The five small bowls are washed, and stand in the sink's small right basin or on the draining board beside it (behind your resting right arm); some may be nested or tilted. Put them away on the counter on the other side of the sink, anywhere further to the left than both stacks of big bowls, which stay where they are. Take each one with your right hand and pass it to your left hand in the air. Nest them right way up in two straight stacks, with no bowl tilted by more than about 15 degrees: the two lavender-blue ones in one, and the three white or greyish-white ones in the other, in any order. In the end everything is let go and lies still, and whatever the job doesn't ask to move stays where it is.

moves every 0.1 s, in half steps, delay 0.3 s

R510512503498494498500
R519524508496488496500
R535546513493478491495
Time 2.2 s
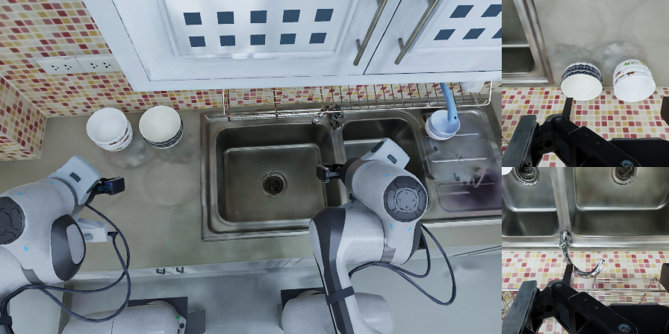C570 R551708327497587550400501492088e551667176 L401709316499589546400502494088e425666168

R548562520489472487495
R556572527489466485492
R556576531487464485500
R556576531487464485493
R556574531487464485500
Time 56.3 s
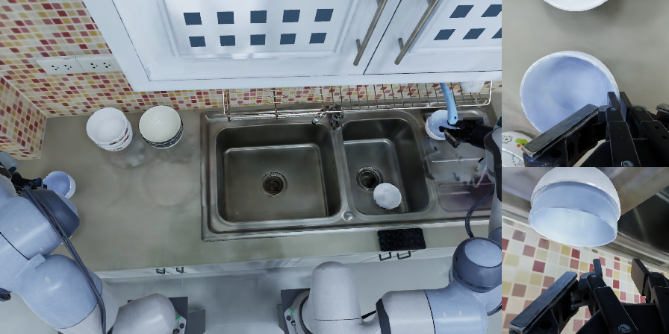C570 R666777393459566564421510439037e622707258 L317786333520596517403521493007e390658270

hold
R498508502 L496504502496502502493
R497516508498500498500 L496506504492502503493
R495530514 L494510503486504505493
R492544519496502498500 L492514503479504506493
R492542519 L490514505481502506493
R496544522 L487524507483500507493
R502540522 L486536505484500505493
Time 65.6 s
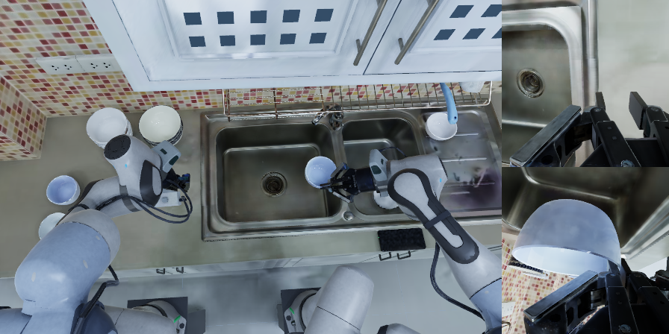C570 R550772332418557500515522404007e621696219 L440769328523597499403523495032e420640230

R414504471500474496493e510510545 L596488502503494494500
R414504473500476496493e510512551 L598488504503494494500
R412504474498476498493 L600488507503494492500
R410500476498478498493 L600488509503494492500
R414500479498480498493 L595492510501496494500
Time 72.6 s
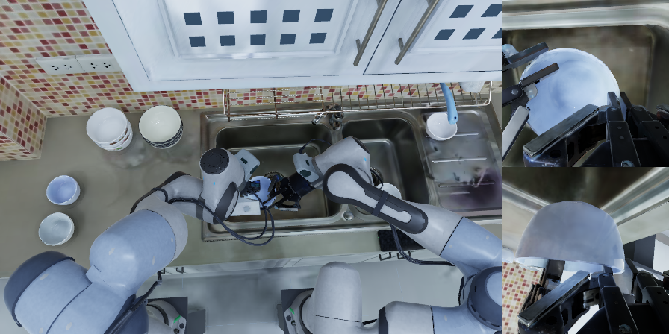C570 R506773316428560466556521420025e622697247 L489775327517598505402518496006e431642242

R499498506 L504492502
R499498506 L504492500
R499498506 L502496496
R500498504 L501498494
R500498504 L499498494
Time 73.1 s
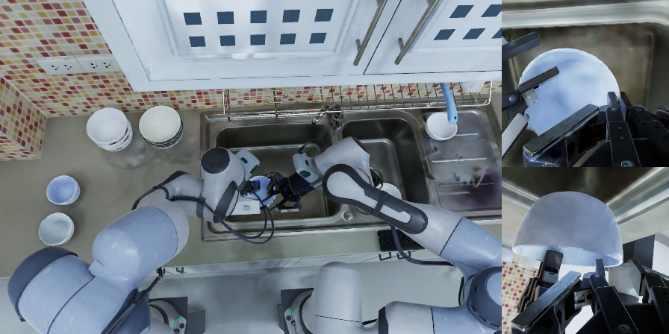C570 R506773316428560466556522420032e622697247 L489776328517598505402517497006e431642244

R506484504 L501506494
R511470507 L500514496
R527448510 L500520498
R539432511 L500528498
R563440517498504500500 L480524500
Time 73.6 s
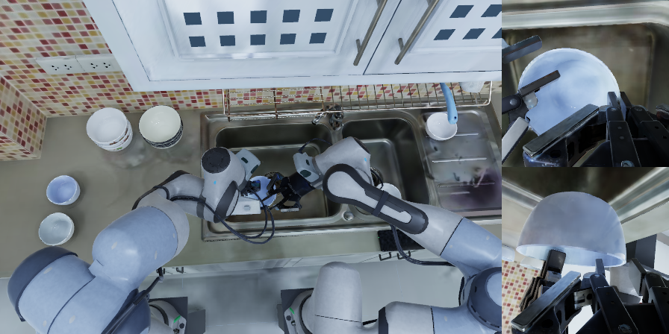C570 R506772317427560467555522419032e622697246 L489776328517598505402517497006e431642244

R580452523498510500500 L459516505
R586466523496512500500 L443508505
R590478522496516500500 L423502505
R590484524496518502500 L410496500
R586488523498518502500 L402490498502496496494
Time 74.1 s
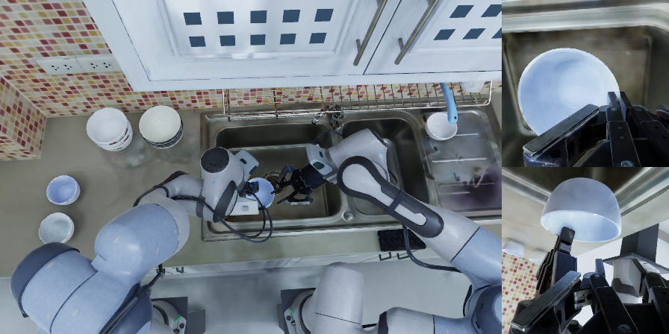C570 R515762320426560470552523418032e622695239 L487779328516599503401516497006e431642246

R588494524498520502500 L398482493502496496494
R588498524498520502500 L397478489502496496494
R586500523498520504500 L399476483
R588504524498522504500 L399474481
R588508526498522504500 L401476481
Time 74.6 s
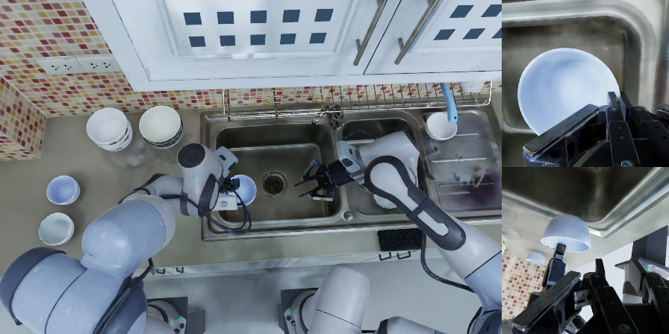C570 R532760325423560481539523411032e622695227 L471781331516599503401516497006e428642245

R586510525496522504500e503530468 L403476482
R586512525498524504500e504532472 L403478482503498494494
R586514527498524504500 L405478482501498494494
R586518527498524504500 L407480482501498494494
R588520530498524504505 L407478482
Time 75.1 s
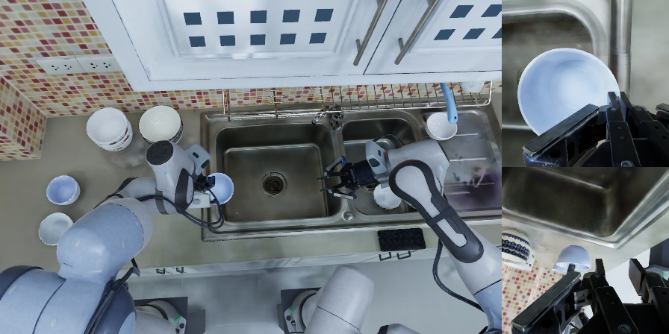C570 R550761330420560495524523406032e620695218 L452779332516599503401516497006e424641241

R590522532498526502505 L407480484
R587522534498526502505 L411480484
R587522536498526502500 L409480484
R589522536498526500500 L409480484
R587522536498526502500 L409478486
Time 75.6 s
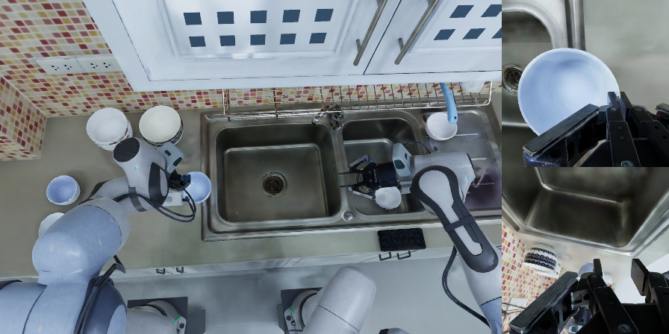C570 R567763335419559508508523403036e619697213 L434778332517598502402517496006e421640239

R587522536498528502500 L407478488500500498494
R589522536498528502500 L406476492
R587522536498528502500 L408476494
R587522538496530504500 L408478496
R587522540496530504500 L408482496
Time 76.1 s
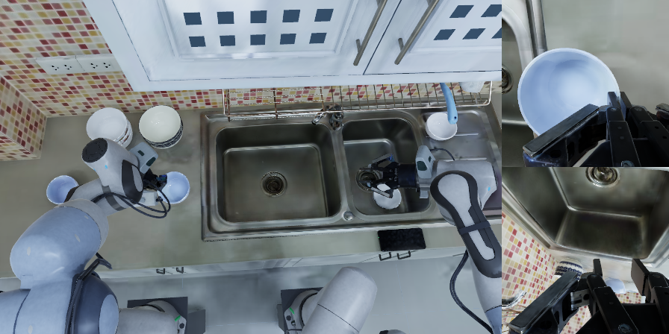C570 R584766340422559522491524403037e619699211 L416777331518598502402518495006e418640238

R585520539496528504500e514540505 L410486498
R585520539496528504500e513542509 L408490500
R587522544496528504500 L405494502498500498494
R586526546496528504500 L405498502
R586530550494526501500 L401500504
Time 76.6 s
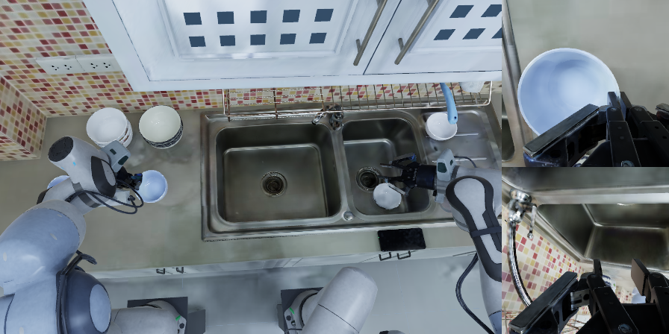C570 R601768346427558536474525407037e619701210 L398773331519598502402519495006e415640237

R586530554492526501500 L401502506
R581530557492526501500 L403502508
R583530561492526501500 L403502508
R583530563492524501500 L403502508
R581530563492524501500 L405502506496502498494
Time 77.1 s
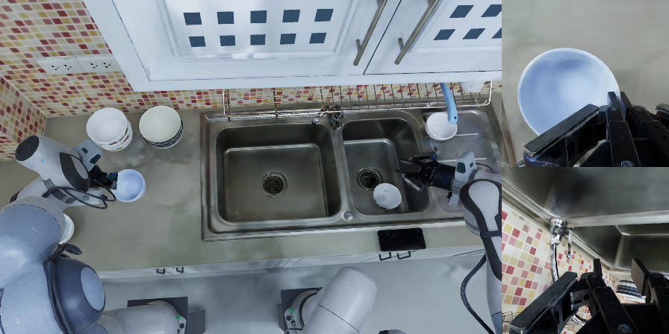C570 R617770352434557548457524413037e621704211 L381771331520598503402520494006e412641241

R583530565492524501500 L405502506
R583530567492524501500 L403504508
R581528567492524501500 L407504510
R580528569492524501500 L407506512
R580528571492524501500 L406506514498498496494
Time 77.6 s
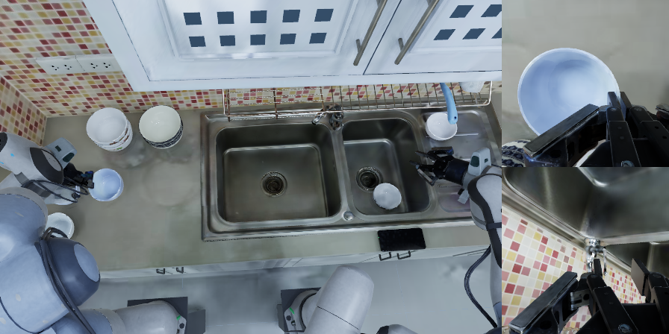C570 R633773360442558557444522420037e623706218 L362770331519598501402519494006e408643247

R578528571494524501500 L410508514
R576530575494524501500 L410510516
R576532579494524501500 L408514516503500494494
R572532578494522501500 L410516516503500494494
R563532580494520501500 L416520517503500494494
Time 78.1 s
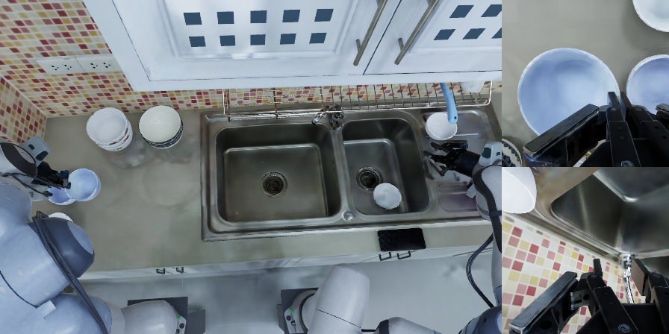C570 R648776370451560564432519429037e625708227 L344770331518598499402518494006e403646255

R554530577494518501500 L426524518503498494494
R542528572494516499500 L440524517503498494494
R535524563496512500500 L452524516503500494494
R528520553496510500500 L463520515503500494494
R524516544496508500500 L471516516505500492494
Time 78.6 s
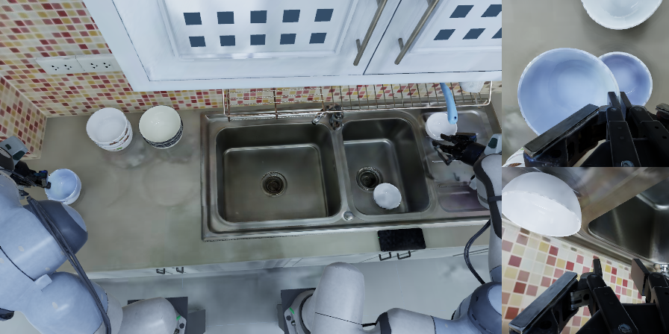C570 R659780381459561568423517438037e626712238 L327772331518598498402518493006e397652263

R519514540496508500500 L477514514505498492494
R513514537496506500500 L481514512507498493494
R509514537 L483516513506498495494
R507514537 L485516511506500495494
R505512537498504498500 L487516511504500494494
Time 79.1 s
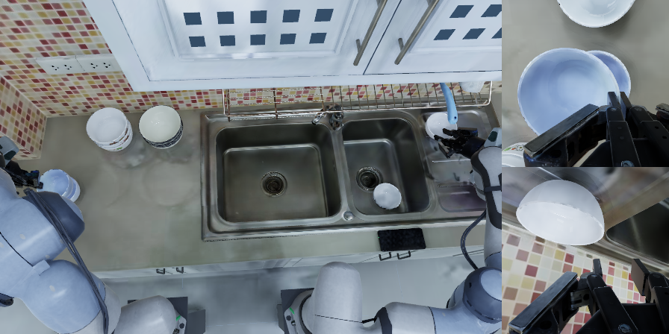C570 R663783388463562569420516442037e626715245 L320774331519598497402518493006e393656268

R505512533 L491514513504500494494
R504508526 L495512514504498494494
R504506522e496498526 L499510512507498493494
R504504520 L503510512507498493494
R502504518 L503508510507498493494
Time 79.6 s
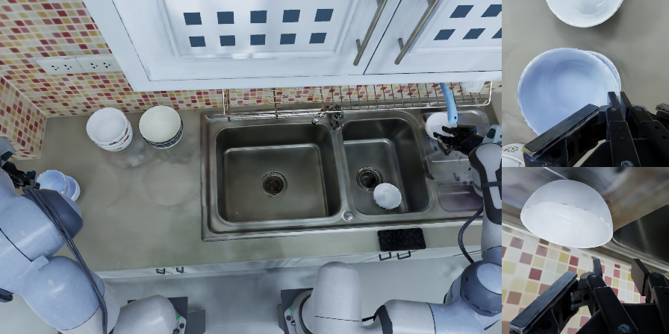C570 R664784391463562569419516443037e626716248 L317775331518598497402518493006e392657270

R502502518 L503508510506500495494
R501500516 L503508508504500494494
R501498510 L503506508
R502498504 L503504506
L502500504
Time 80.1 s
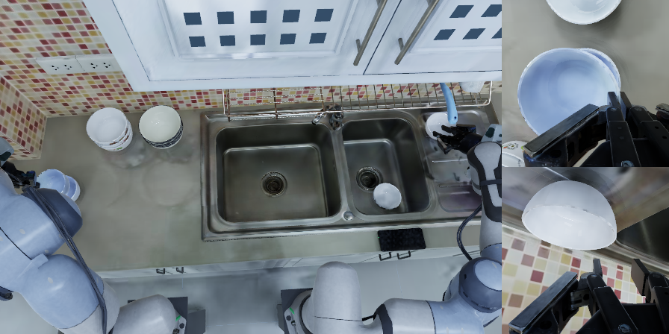C570 R664785392464562570419516444037e625716250 L317776332520598498402520493006e391658270

R503500494
R501500494
R499498494
R496498496
R496498498
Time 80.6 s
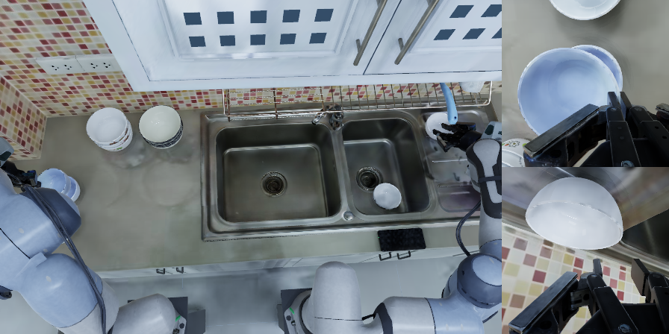C570 R665785394465563569419517444037e625716252 L317777333522598499403521494006e390659271

R494500497
R494500497
R494500497
R494500497
R494500497
R494500497
R494500497
R496500496
R498500496
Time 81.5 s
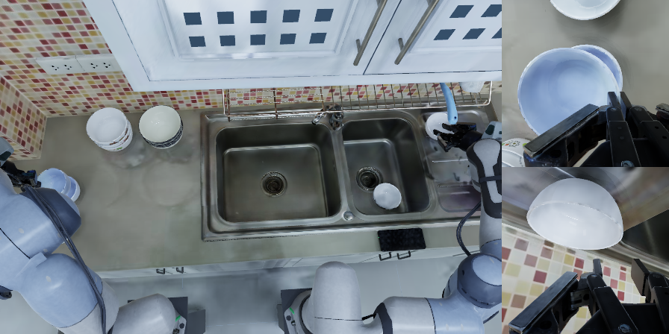C570 R665785394465563569419517444037e625716252 L317777333522598499403521494006e390659271

R500500496
hold
hold
hold
hold
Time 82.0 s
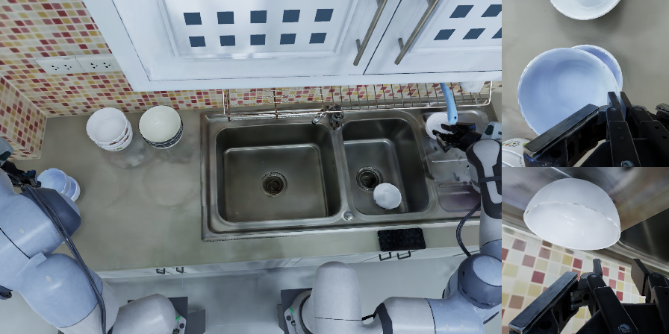C570 R664785393465563569419516444037e625716252 L317777333522598499403521494006e390659271

hold
R500510504500502502500 L498502502498500504494
R499524508 L496506504496500506494
R499540514 L495512508491502509494
R498554520 L493518509487502513494
R498554526 L491530511485502517494
R501552530 L487540511484500519494
R508540529504504500500 L485550509487498517494
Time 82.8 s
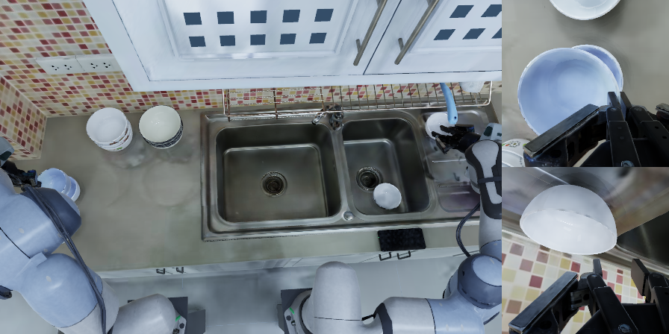C570 R664788392464564568419515443037e625716252 L317777333521598499402521494006e390659271

R514530525506504499500e494520528 L484552505489498513494
R516522521506504499500e494512524 L484548501491498511494
R519516518504504496500 L482538498493498509494
R519512516504502494500 L484532501493498509494
R519506516503500494500 L486530501495498510494
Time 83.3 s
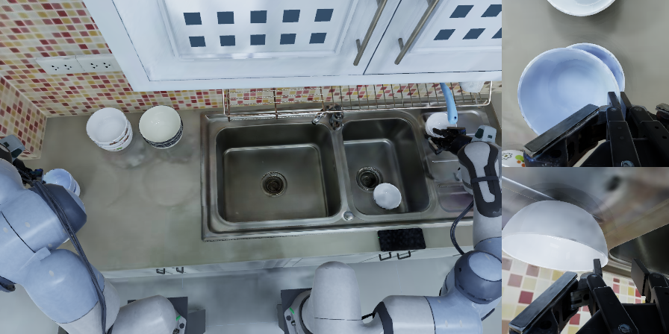C570 R661794394463564568418512444037e625718253 L318781335517598494401516495006e391661274

R517504515503500494500 L488530501495498508494
R517504515503500494500 L492530499495498508494
R517504515503500494500 L494528497495498508494
R515506515503500494500 L496524500495498508494
R511506511 L496522502495498508494
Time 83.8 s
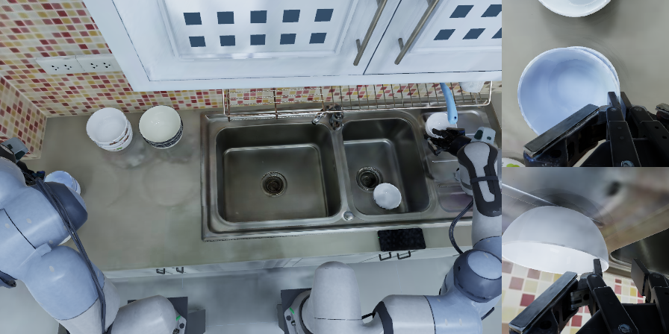C570 R661795394463563569418512445037e625719254 L317785334516598493401515495006e390662275

R505504506 L496522502495498508494
R502502502 L496522502495498508494
L496522502495498508494
L496522502495498508494
L496520500496498506494
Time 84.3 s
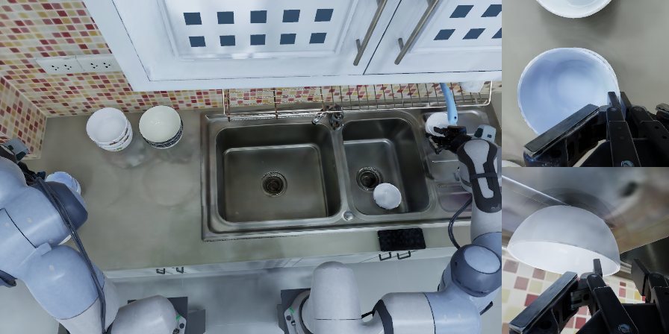C570 R663796396465564569418515445037e624719257 L317786334515598492401515495006e390662275

L498520500497498506494
L498520500
L498520500
L498518500
L500518500
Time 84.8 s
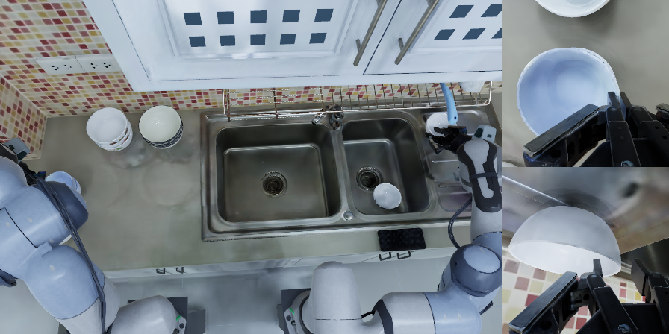C570 R663796396465564569418515445037e624719257 L317786334514599492401514494006e390662276

L500518500
R498498502 L500518500
R498496502 L500518500
R498496502 L500518500
R498496502 L500518500
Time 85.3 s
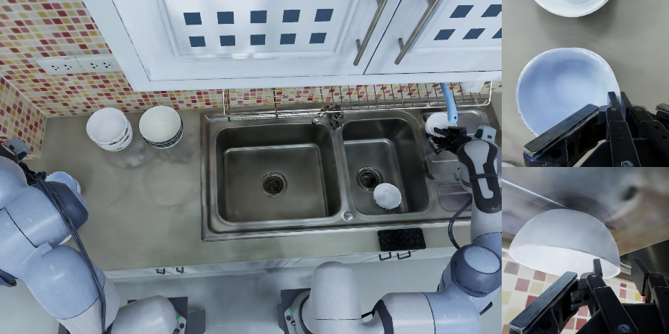C570 R663796396465563569418515445037e624719256 L317786334514599492401513494006e390662276

L500518500
L500518500
L500518500
L500518500
R498500500500500500464 L500518500498498504526
R498500500500500500464 L500518500498498504526
R498500500500500500465 L500518500498498504526
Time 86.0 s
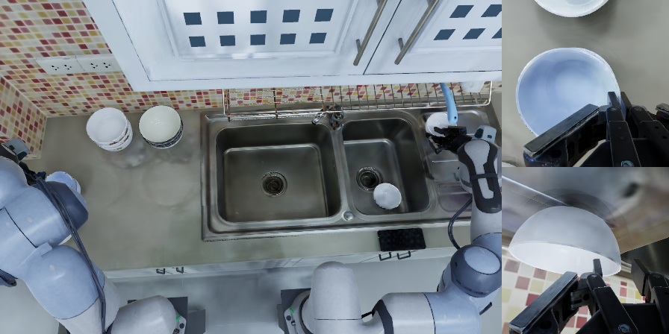C570 R663796396465563569418515445037e624720256 L317786334514599492401513494006e391662276

R500500498500500500481 L500514500496498502514
R500500498500500500493 L496506500
R500500498500500500493 L494498501
R498500498500500500493 L490492501
L492490503
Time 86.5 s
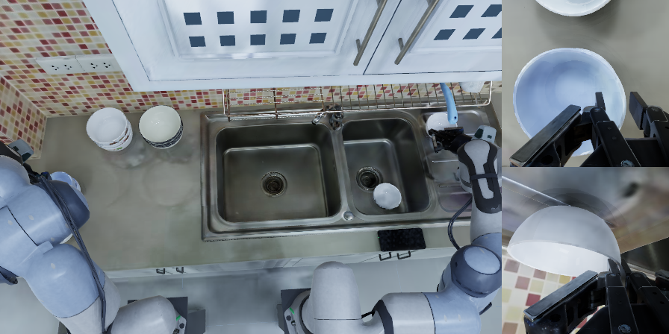C570 R663796396465563570418515445007e624720256 L318789334513599491401512493032e391663276

L494492501
L496496498
L498498496
L501500494
R500488498502498500493 L498478496
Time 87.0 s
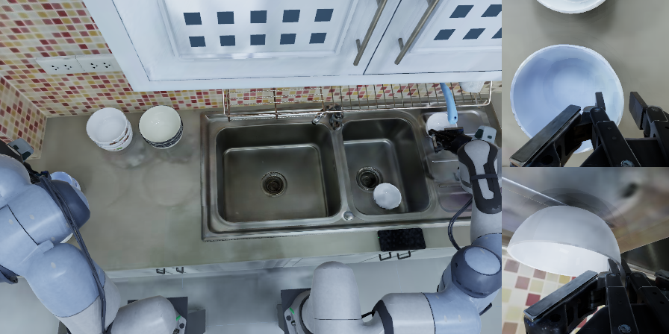C570 R663796396465563570418515445007e624720256 L317788335512599491401511493032e391663277

R501476494504498502493 L498454498
R499452484508498505493 L502430502
R498432474509496507493 L512410503
R476434454508490505493 L542412502
R455444436504486504493 L570418500504500498500
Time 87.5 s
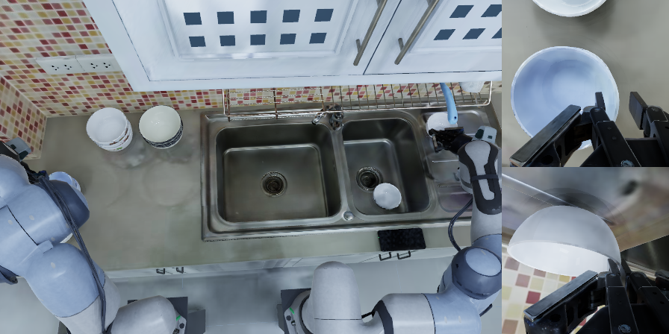C570 R663794396465562570418515445007e624719254 L316786334512599490401512493032e391663276

R438458426500482502493 L589432498
R422470425498480502493 L607452493504500496500
R412480426498476500493 L617464488504500496500
R408488430498476500493 L618472486504500494500
R405494432498476500493 L618478486506500497500
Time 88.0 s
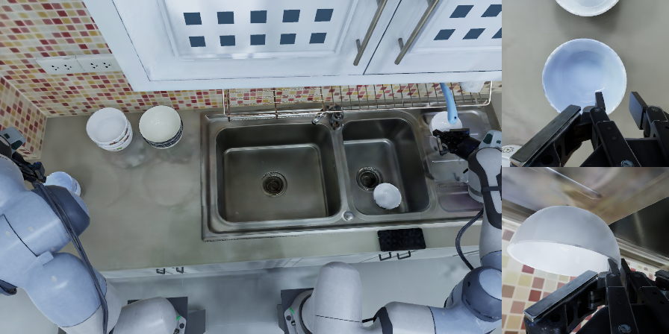C570 R659784389460556572420518442007e626716244 L320773336512599490401511493032e394658271

R407500434496476500493 L617482488506500497500
R409502434496474500493 L615486490508500499500
R409506436496474500493 L617488492508500499500
R409508436496474498493 L619488492508502499500
R411510436496476498493 L617488492508502499500
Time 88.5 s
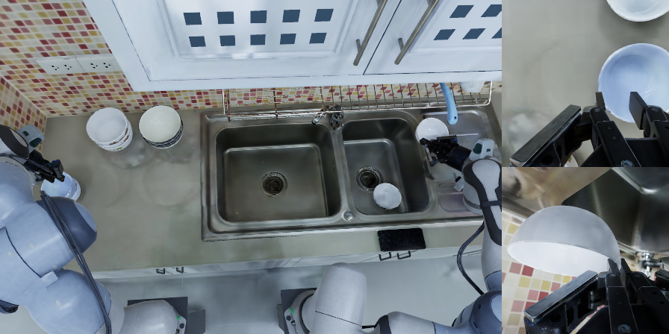C570 R644781378450554568429520432007e626712232 L338770336515598489401514492032e401651265

R411510436494474497493 L617488492510502499500
R411512436494474496493 L615488492510500499500
R413514438492474495493 L613488490510500499500
R413514440492474495493 L613488490508500499500
R413514440492472495493 L613488490508500501500
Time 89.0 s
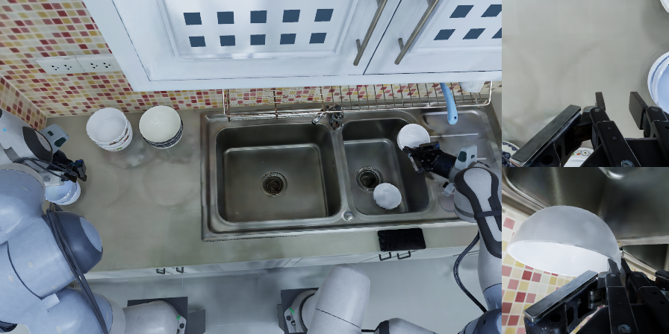C570 R627780369440551561440522423007e625711224 L356770337517598490402516492032e406647258

R415516442493472493493 L613488490508500501500
R414514444491472493493 L613488490508502499500
R414514444491474493493e493486483 L613488490508502499500
R414514444491474493493e495486486 L609490489510500499500
R414514446491474493493 L609490489510500499500
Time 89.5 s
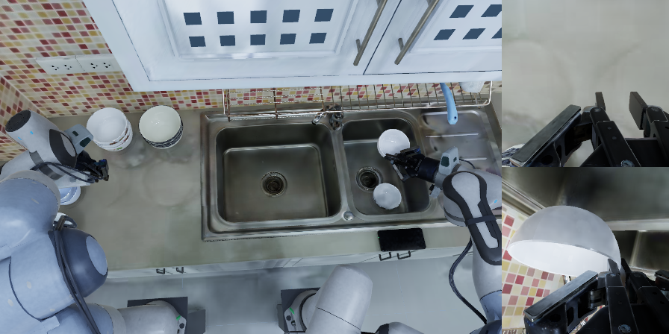C570 R609779362431551551454524414007e624709219 L375769337518598491402517492032e411644251

R414514446491472493493 L611490489510500499500
R416514449491472493493 L611488489510498497500
R416514451491472493493 L613488490510498497500
R418516451489472493493 L615488490510498495500
R420516451489474491493 L615490490511498493500
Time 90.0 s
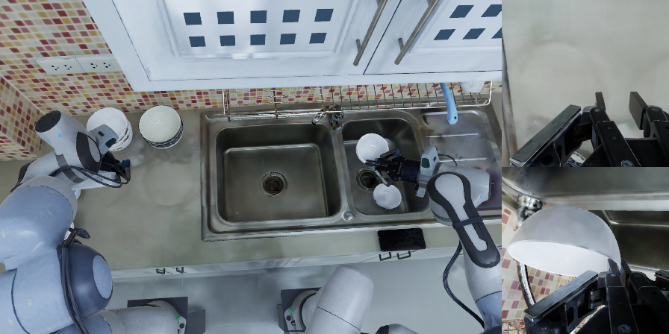C570 R591777356424552539470526408007e623708217 L392769337518598491402517493032e414642246

R420518451489472491493 L615490490511498493500
R418520453489472489493e500482518 L613490490510498495500
R420520455489472489493e502482522 L611490489508496495500
R419520457489472491493 L611488489509496493500
R417518459489472491493 L611488489509496493500
